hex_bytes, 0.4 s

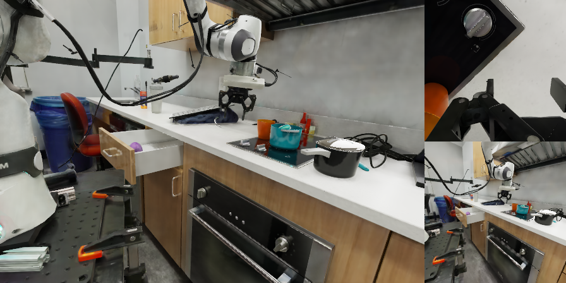R 94 125 830, -4 97 25, -100 -6 7, 68. Camera 229, 1 27 96, 100 -6 0

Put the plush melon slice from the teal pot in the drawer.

8545C975882C8778BC3AA
